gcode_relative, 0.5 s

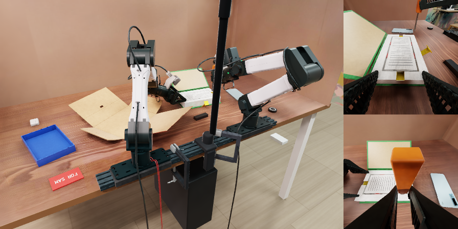R 279 -265 137, 85 -14 -51, -16 -99 1, 19. L 357 -115 49, -12 -91 -40, -99 13 0, 88. Camera -592 453 565, 76 -42 -49, -48 -88 0

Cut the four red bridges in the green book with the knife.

T1 G91 G1 X-0.2 Y-0.8 Z-10.6 A0.1 B0.0 C0.1 S0.0
T2 G91 G1 X0.0 Y0.0 Z0.0 A0.0 B0.0 C0.0 S88.2
